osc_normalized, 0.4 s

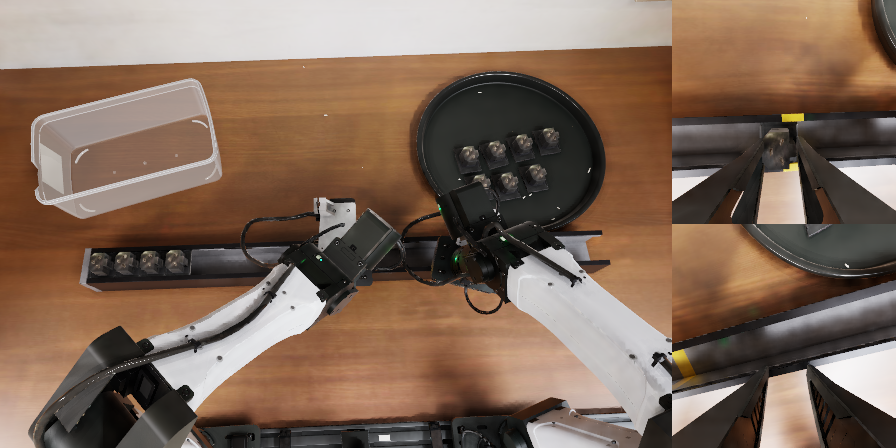R 264 -177 72, 23 -4 -97, -27 -96 -3, 42. L 291 17 76, 47 -5 -88, -2 -100 4, 29. Camera 66 24 792, 36 -1 -93, -4 -100 -1

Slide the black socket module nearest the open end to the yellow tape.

[0.007, 0.007, 0.010, 0.010, -0.008, 0.000, 0.08, 0.001, -0.085, 0.013, 0.078, -0.009, -0.018, 0.05]
